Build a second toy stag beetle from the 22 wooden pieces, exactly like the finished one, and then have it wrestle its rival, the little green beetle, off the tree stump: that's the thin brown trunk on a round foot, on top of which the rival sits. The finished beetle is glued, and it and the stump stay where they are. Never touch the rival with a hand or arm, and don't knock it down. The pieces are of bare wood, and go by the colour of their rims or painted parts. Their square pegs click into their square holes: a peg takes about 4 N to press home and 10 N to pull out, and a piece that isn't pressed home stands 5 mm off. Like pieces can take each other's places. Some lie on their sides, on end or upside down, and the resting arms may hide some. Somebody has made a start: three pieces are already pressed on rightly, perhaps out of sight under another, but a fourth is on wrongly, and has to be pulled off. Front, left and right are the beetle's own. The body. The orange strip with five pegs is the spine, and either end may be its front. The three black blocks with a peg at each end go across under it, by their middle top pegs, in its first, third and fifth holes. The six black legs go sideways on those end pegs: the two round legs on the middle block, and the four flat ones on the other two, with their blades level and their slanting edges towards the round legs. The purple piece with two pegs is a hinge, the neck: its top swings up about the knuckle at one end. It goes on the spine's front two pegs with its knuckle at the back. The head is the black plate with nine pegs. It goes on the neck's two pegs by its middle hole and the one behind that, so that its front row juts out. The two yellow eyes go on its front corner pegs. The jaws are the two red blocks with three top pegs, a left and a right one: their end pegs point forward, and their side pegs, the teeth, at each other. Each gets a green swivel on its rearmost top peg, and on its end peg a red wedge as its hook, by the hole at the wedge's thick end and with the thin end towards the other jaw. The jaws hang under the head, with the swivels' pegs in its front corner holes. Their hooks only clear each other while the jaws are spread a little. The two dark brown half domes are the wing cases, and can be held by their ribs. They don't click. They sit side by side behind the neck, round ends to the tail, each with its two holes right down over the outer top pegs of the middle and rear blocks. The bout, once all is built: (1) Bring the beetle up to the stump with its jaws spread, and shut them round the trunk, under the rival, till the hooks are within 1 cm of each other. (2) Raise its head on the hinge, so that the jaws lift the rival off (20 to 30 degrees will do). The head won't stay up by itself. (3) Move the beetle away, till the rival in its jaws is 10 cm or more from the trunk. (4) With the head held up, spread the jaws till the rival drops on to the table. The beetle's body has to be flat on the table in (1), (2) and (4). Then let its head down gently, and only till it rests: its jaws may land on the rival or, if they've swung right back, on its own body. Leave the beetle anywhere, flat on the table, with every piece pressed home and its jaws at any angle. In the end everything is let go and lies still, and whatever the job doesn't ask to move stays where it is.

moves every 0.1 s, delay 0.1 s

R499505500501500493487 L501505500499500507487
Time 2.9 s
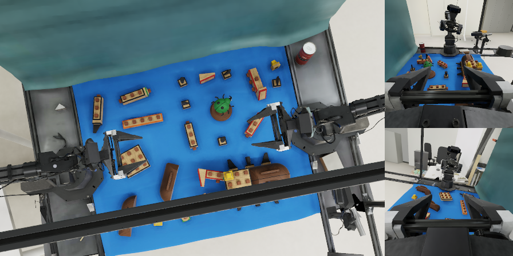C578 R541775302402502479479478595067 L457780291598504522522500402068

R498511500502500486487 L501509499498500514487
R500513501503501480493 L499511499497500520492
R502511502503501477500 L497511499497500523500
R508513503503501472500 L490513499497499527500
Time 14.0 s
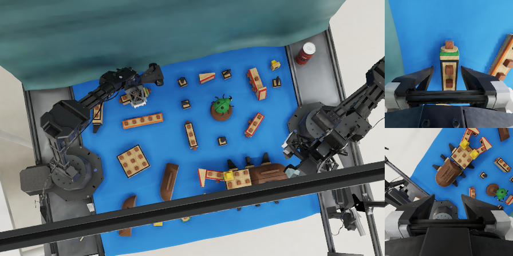C578 R573764277485598486421497562055 L439847356499600500536500407056

R500495500
R500494500 L500498501
R500495500 L500497501
R499494500 L500497501
R500494500
R500495501 L499498501
R500495500
R500495500 L500498501
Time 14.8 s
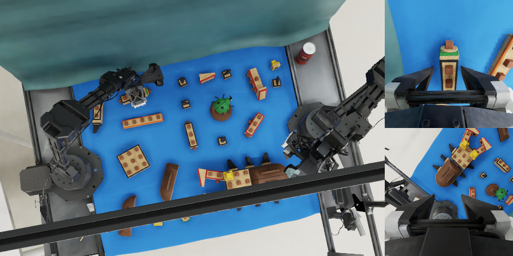C578 R573764277484598486421497562055 L438847356499600500536500407056

R500497500
R500498500
R500498501 L500498501
R500497501 L499498500
hold
L500498501
hold
L500498501
L499498501
hold
L500498501
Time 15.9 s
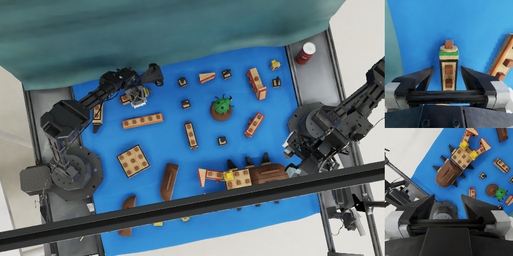C578 R573763277484598485422497562055 L438847356499600500536500407056

hold
L500497501
L500497501
L499499501
L500500501
L500500501
L500502500
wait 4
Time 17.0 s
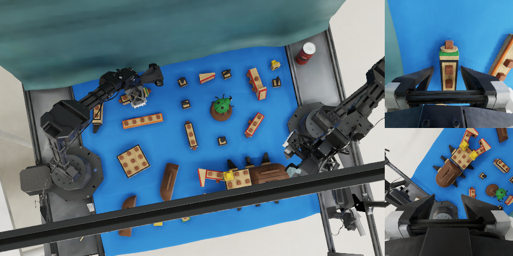C578 R573763277484597485422497562055 L438848356499600500536500407056

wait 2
L501499502500501500500
L503498503
L502499503
L503499504
L503499504
